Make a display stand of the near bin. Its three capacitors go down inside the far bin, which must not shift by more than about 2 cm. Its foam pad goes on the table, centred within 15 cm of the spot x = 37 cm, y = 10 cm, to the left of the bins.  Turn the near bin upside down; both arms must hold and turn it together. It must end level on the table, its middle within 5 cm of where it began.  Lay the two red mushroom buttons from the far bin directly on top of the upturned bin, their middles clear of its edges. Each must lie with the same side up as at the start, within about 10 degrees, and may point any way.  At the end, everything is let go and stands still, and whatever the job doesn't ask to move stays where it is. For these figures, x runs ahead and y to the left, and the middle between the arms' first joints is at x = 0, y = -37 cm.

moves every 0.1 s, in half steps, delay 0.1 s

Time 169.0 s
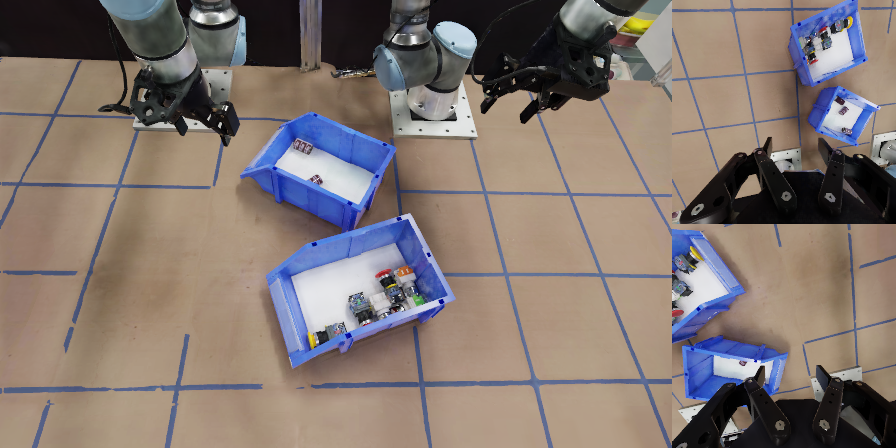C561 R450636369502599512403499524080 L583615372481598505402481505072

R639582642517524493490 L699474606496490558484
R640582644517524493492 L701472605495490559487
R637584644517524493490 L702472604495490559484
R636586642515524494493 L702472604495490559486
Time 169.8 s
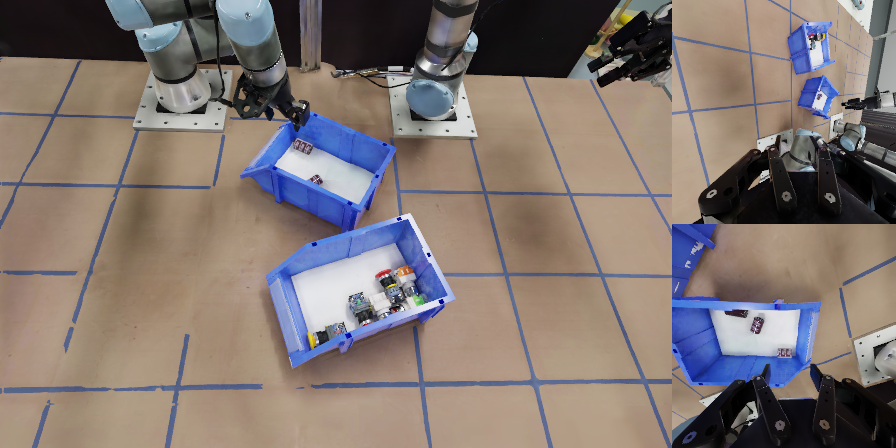C561 R482658401511597523409500542066 L631610396438578500422438499045

R536614553 L573490540498496521500
R523594537 L544494525499498513500
R514562524 L523496513499500506500
R507538514 L512498507
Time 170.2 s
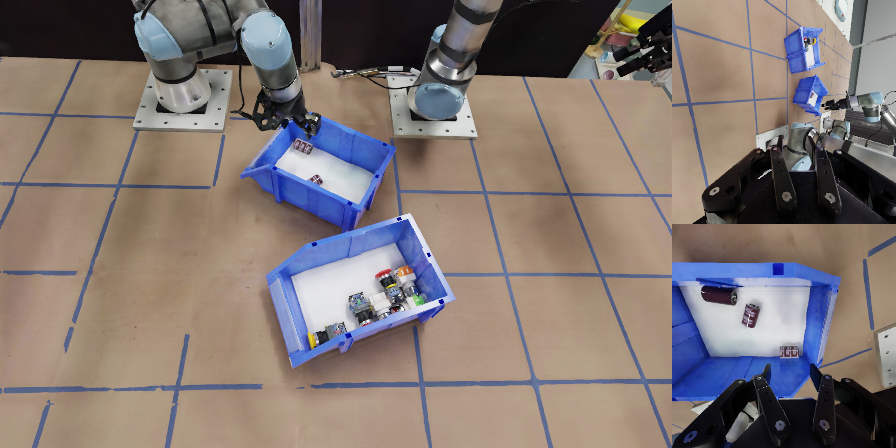C561 R487672408512596525410499544064 L641608402430571498429430498040

R503520508 L507498503
R501510504 L504500502
R501506502
hold
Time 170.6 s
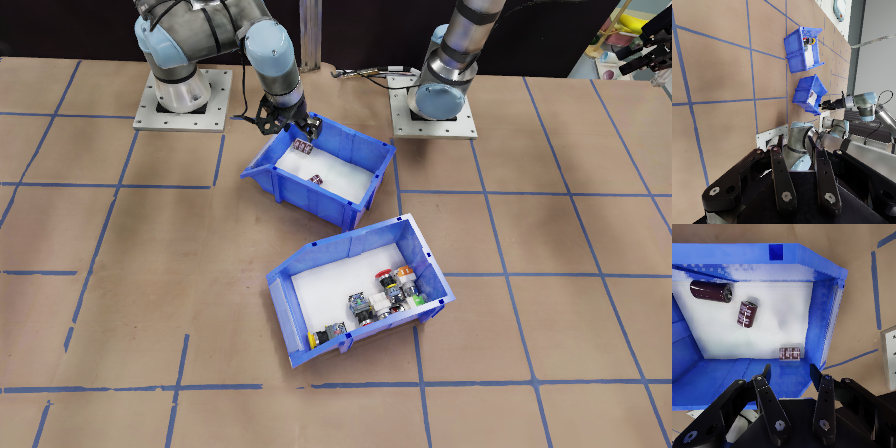C561 R488675409512596525410499544064 L642608402429571498429429498040

hold
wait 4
R501512504
R501524509499498498500
R504550517
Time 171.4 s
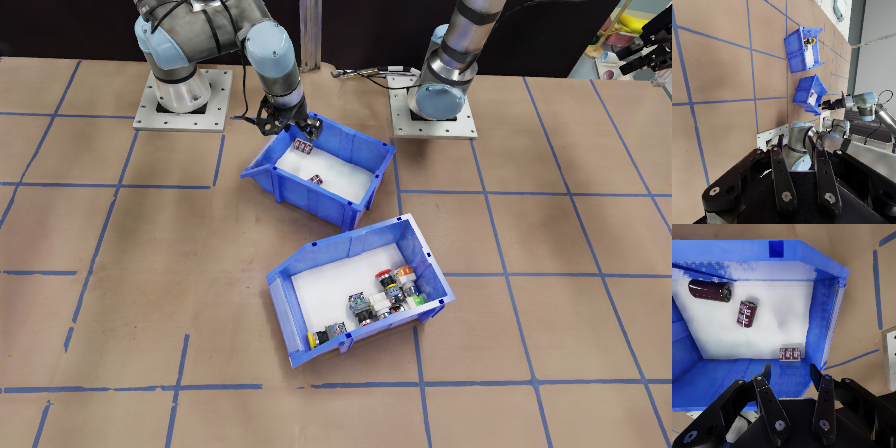C561 R488676410512596525410499544064 L643608402430571498429430498040

R507572524
R508580526
R508582526
R507572522
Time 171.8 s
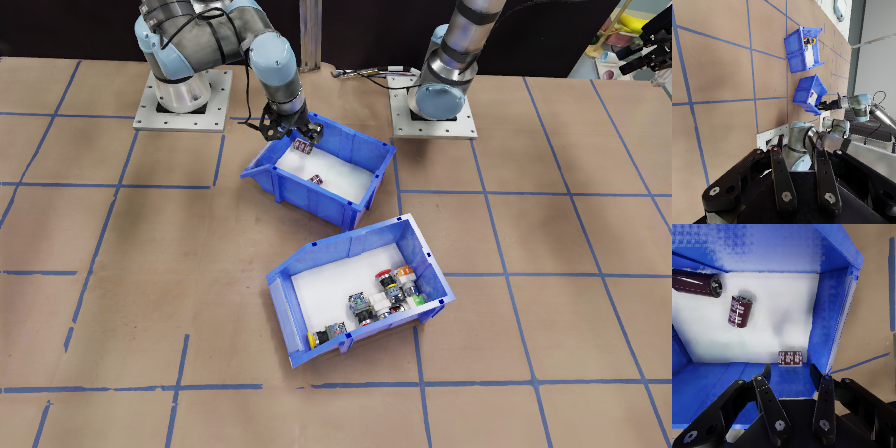C561 R489683412512596525410500544064 L643608402430571498429430498040

R507562517
R505544511
R503528508
R501516504500498500466
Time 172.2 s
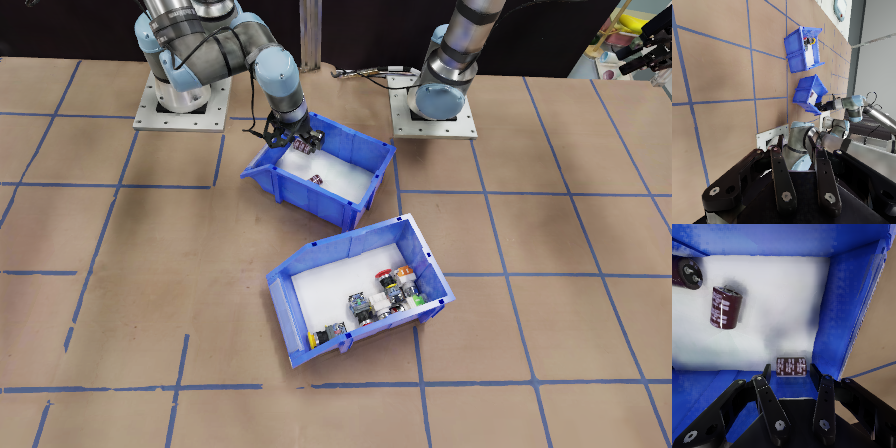C561 R490691414512596525410500544064 L642608402430571498429430498040

R501510504500498500466
R501504502500498500466
hold
R500502500500500500474
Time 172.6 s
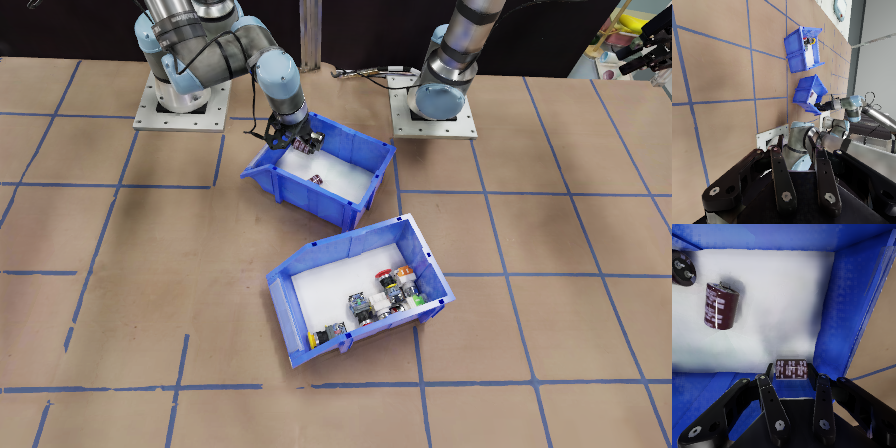C561 R490692415512596525410500543052 L642608402430571498429430498040

R500500500500500500484
R500500500500500500484
R498488497500500500484
R497474492
R491436484
R488400472
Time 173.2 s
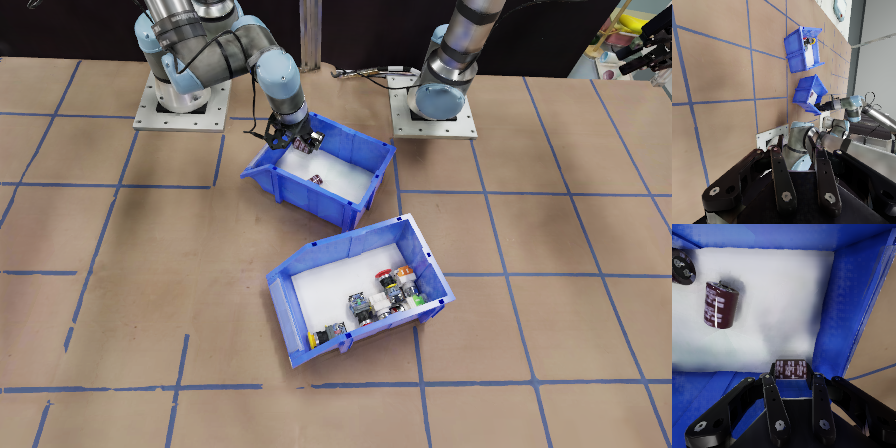C561 R490691415512596525410500543047 L642608402430571498429430498040

R482366464
R481340458
R478326447
R478320440498496501490
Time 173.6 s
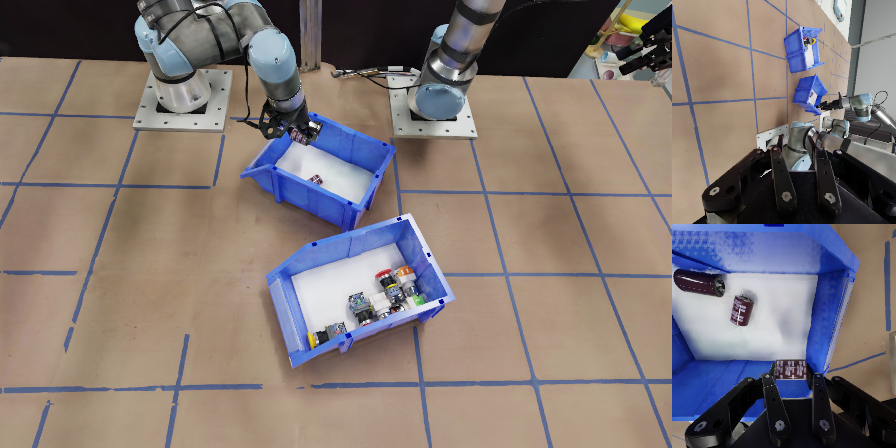C561 R488677411512596525410500543047 L642608402430571498429430498040

R489344403496486501490
R501370371496474501490
R517412333493462500490
R527446307491454501490
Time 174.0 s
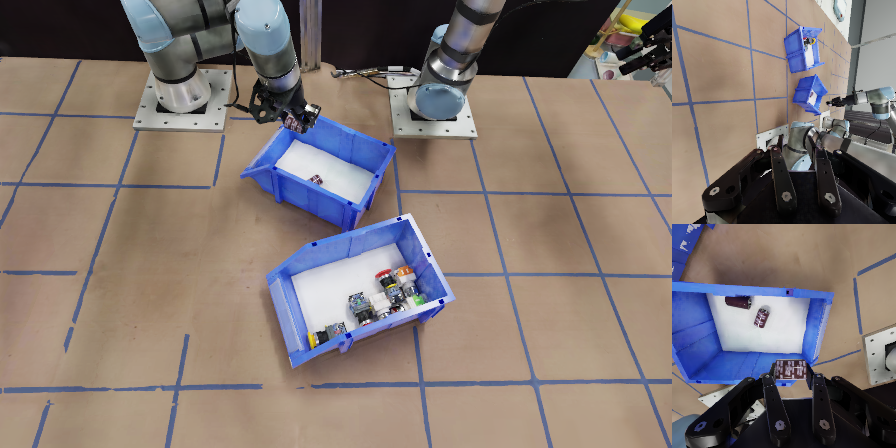C561 R487658400510596524408500538047 L642608402430571498429430498040

R533472290488448501490
R537488281488444501490
R539496277488442501490
R542500275488442501490
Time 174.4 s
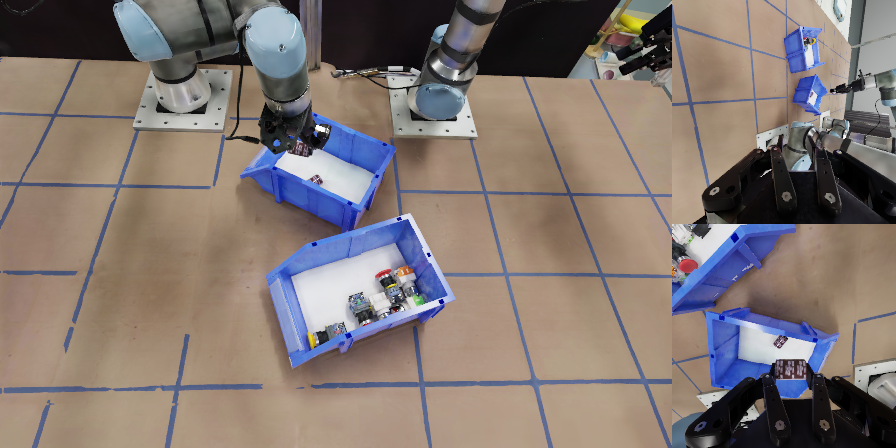C561 R491653376505597522402501518047 L642608402430571498429430498040

R542500275488442501490
R542502275488442501490
R542502275488442501490
R542504275488442501490
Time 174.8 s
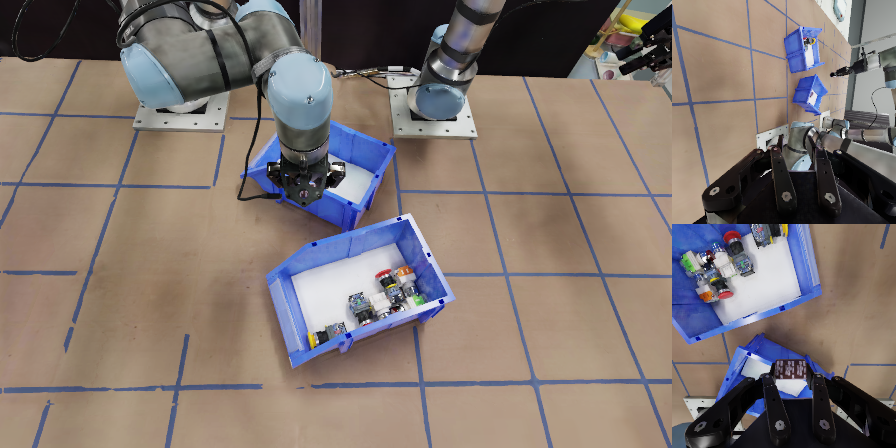C561 R496653349500598518400502493047 L642608402430571498429430498040

R536536298490448500490
R532570320491454501490
R522610373494468502490
R514640418496478501490
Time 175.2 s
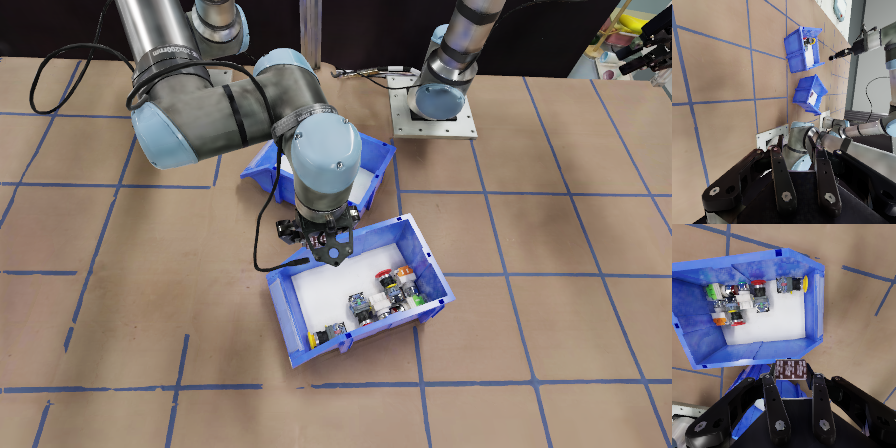C561 R501657324497599513404501471047 L642608402430571498429430498040

R507658454497488499490
R501668477
R498654489
R497636495
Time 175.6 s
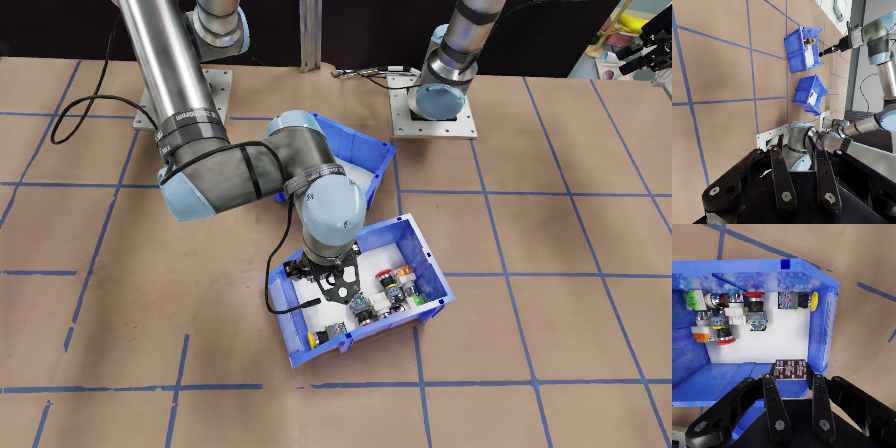C561 R503675317496599511407500465047 L642608402430571498429430498040

R496606498
R497580499
R497554499501500502514
R497534499501500502513
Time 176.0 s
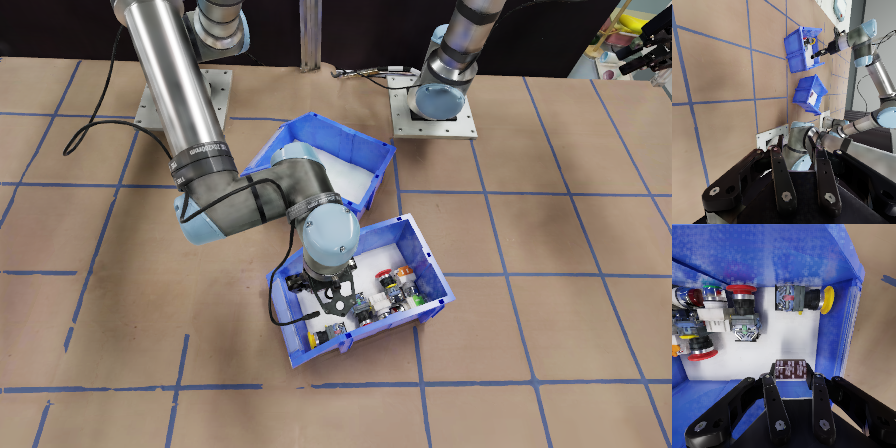C561 R503688316496599511407500464047 L642608402430571498429430498040

R497520499501500502513
R498512501500500500513
R498506501500500500513
hold
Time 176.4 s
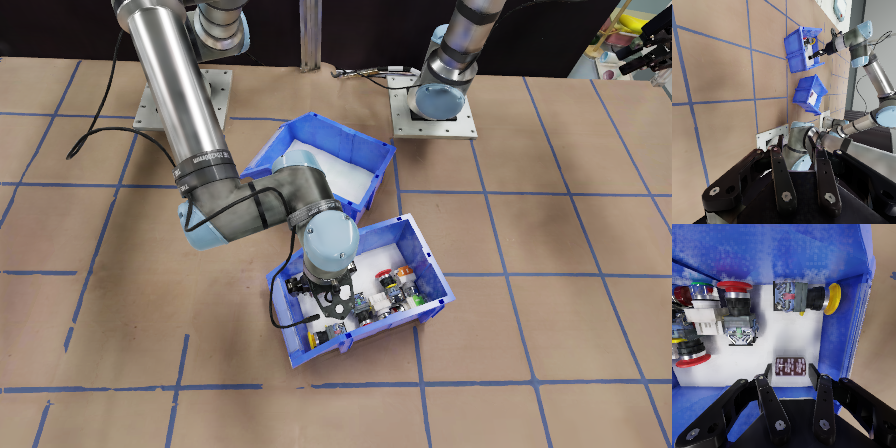C561 R502691316496599512407500464060 L642608402430571498429430498040

hold
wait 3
R501486497
R501474497
R502436499
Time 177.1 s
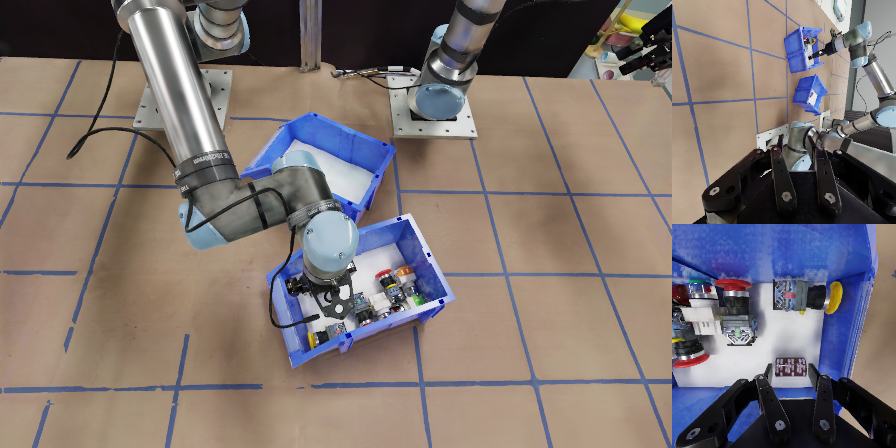C561 R502692317496599512407500464060 L642608402430571498429430498040

R501402497
R501360497
R502332499
R500320522497512499500
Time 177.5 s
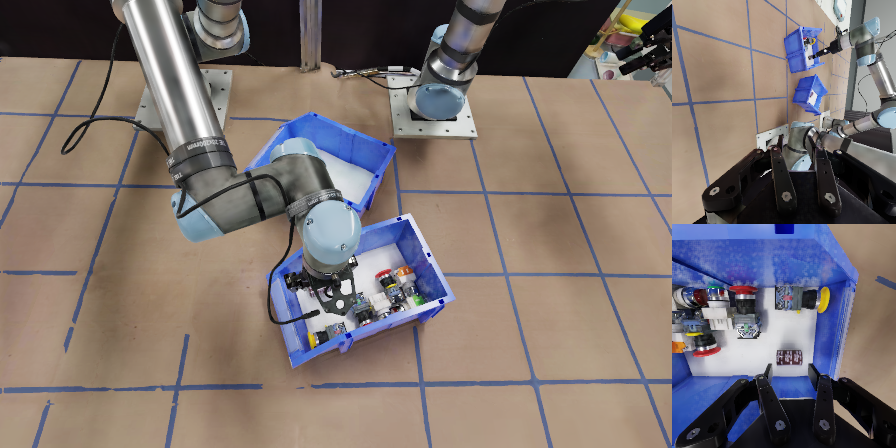C561 R502682316495599512407500464060 L642608402430571498429430498040

R498316543496524501500
R494354594494550502500
R493394638491572501500
R489436675491588501493
